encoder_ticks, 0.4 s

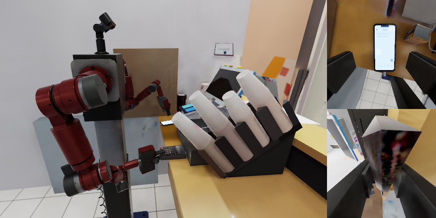R joints 103 -88 -10 44 -91 -73 51, 306 -96 15, 93 38 0, 0 0 -100, 24. L joints -96 -94 125 -121 15 116 -41, 403 370 103, 30 7 -95, 25 -97 1, 78. Camera 201 -916 610, 13 93 -34, 99 -13 0
3218,1043,1940,2554,1011,1220,2627,24,953,974,3467,669,2221,3363,1581,78

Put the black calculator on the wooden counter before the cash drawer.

3219,1039,1937,2542,1012,1219,2635,0,953,974,3467,669,2221,3363,1581,78
